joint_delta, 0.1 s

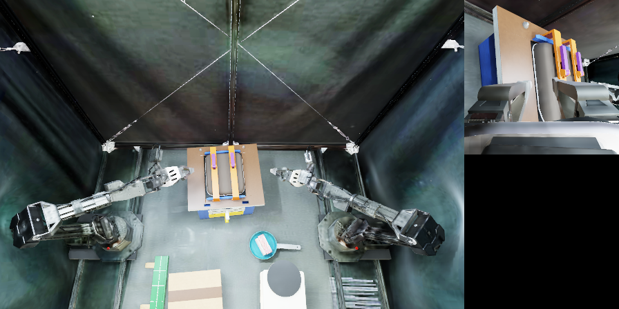R joints -45 -26 60 -39 -14 96, 224 -176 192, 52 76 -39, -21 56 80, 34. L joints 30 -28 48 34 15 -101, 208 163 220, 54 -65 -53, -5 -66 75, 25. Camera -223 18 1238, 45 -2 -90, 0 -100 2

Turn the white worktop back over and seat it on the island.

R417574537439292552506 L596464630528276470509
